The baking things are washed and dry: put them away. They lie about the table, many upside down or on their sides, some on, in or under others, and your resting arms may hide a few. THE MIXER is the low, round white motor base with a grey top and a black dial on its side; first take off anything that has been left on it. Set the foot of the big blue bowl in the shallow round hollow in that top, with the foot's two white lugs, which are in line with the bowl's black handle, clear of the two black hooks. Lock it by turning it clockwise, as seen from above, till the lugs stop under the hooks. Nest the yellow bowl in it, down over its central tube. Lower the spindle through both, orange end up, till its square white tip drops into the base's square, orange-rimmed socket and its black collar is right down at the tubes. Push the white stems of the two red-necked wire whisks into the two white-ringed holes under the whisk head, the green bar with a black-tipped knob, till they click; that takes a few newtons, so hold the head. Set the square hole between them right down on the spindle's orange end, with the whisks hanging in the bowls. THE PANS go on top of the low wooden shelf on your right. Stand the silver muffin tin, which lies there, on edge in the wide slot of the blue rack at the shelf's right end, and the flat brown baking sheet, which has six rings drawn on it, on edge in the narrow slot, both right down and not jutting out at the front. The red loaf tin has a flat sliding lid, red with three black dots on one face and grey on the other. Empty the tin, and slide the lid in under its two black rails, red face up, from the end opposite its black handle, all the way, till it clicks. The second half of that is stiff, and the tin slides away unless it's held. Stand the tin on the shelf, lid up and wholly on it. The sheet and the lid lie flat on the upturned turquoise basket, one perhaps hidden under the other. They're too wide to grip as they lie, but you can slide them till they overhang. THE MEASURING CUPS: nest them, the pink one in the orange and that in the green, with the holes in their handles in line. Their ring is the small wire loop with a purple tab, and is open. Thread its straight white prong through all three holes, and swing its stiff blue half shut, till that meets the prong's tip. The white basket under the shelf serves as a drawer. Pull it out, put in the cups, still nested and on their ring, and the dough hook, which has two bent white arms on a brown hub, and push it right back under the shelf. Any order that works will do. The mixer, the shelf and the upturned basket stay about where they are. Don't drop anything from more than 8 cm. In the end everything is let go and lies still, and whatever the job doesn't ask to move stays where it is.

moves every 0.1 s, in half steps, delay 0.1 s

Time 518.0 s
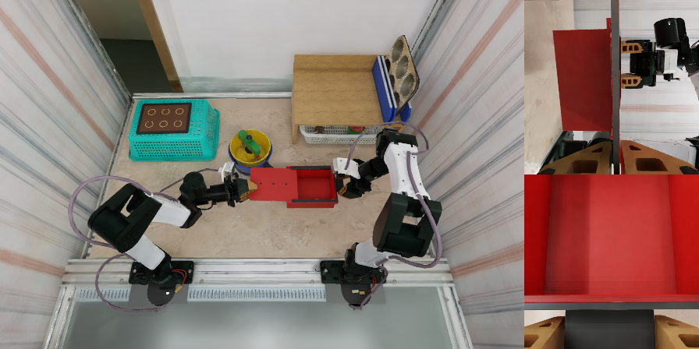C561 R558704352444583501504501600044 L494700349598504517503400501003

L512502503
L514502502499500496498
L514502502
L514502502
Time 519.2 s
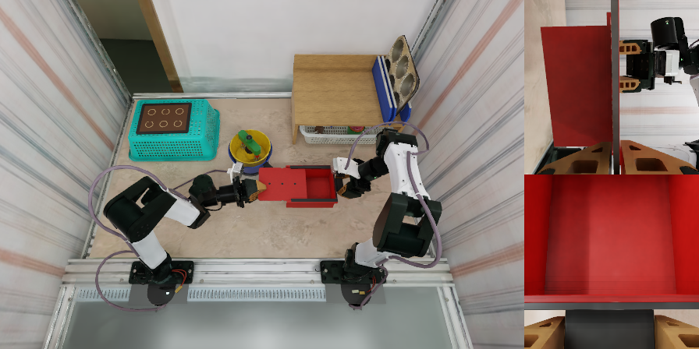C561 R557704352443582502504501600044 L501700349598500517500400501003

hold
L498504501
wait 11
L507502500
L514502499
L522502499
L527500500
L530498500
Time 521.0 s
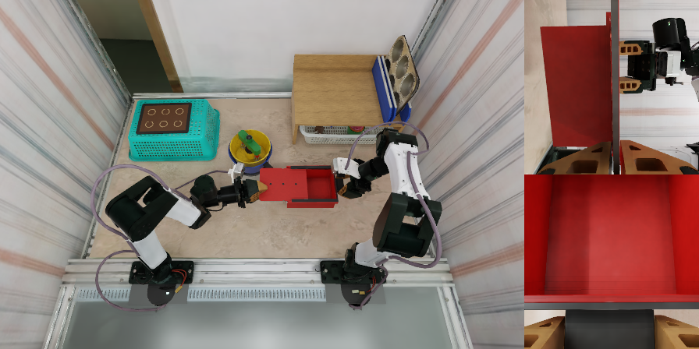C561 R558704352444583502504501600044 L501701349598500518500400502003

R494498499 L534496500
R490498500 L537494500
R487496499 L542492499
R483494500500498507490 L543490498
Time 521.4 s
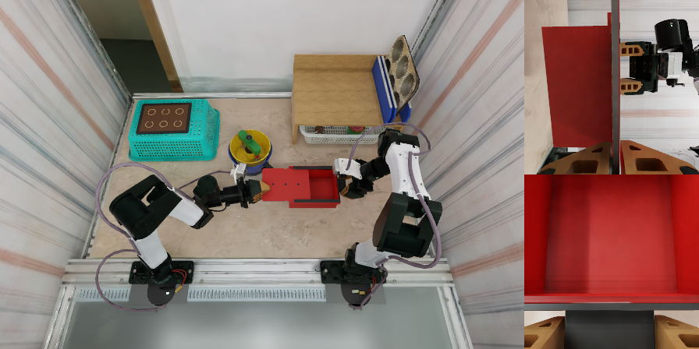C561 R560705352446584502505501600044 L505701349598500518500400501003

R483494500500498507490 L538494497
R488496501 L530496498
R493496500 L530498500
R496498501 L530500500
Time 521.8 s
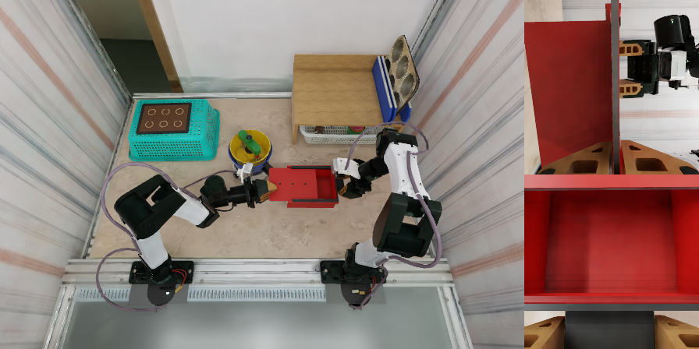C561 R558704352445583501504501600044 L509701349598500518499400501003

L527502500
L523502501
L522504499
L524504499
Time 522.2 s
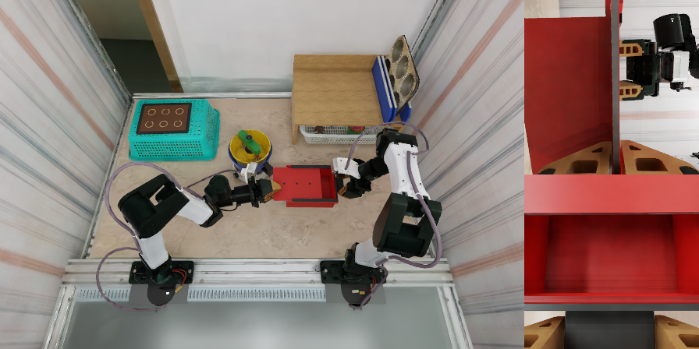C561 R558704352444583502504501600044 L512700349598499518499400500003

L524504499
L519504499
L512504499
L510504500
